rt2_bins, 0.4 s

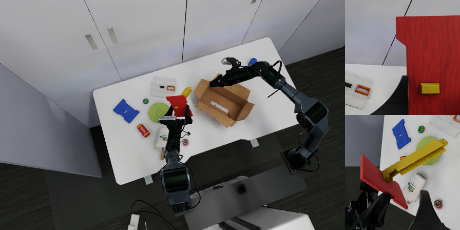R 420 -11 385, 22 70 -68, 15 -71 -68, 40. L 383 172 316, 86 -47 -18, -36 -83 43, 77. Camera 48 321 1455, 26 -9 -96, -32 -95 0

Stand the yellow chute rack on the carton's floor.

0 137 135 132 139 144 108 156 142 95 119 123 137 132 163
